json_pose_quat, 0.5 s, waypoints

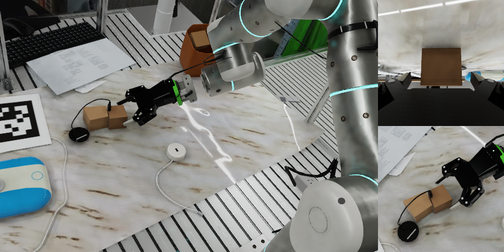R 652 53 41, 20 84 -50, -97 23 0, 85. Camera -33 464 831, 49 -52 -70, -54 -81 23
{"arm": {"position": [0.652, 0.053, 0.041], "rotation": [0.392, -0.538, 0.680, 0.308], "gripper": 0.085}}

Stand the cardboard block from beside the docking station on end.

{"arm": {"position": [0.654, 0.064, 0.031], "rotation": [0.392, -0.539, 0.679, 0.307], "gripper": 0.086}}
